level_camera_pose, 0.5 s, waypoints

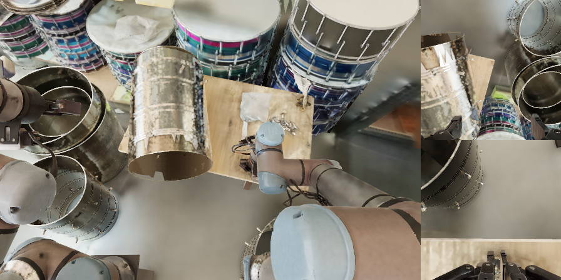R 178 928 362, 0 100 0, -97 0 24, 10. L -366 521 366, 1 87 49, -100 1 0, 87. Camera 954, 1 88 48, 100 -1 0
R544732341500600500403500524010 L408630342501587549400501500087

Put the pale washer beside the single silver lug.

R544734340500600500403500524030 L408630342501587549400501500088
